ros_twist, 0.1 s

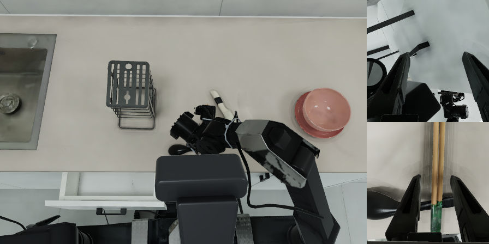R 282 -49 39, 35 -5 -94, -14 -99 0, 28. L 36 428 -96, 53 -61 -59, 85 36 39, 56. Camera 28 32 939, 33 -2 -94, -3 -100 1

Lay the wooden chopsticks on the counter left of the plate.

right_twist: {linear: {x: 0.037, y: 0.001, z: -0.059}, angular: {x: 0.04, y: -0.04, z: -0.02}}
right_gripper: {position: 0.025}
left_twist: {linear: {x: 0.000, y: 0.000, z: 0.000}, angular: {x: 0.00, y: 0.00, z: 0.00}}
left_gripper: {position: 0.056}
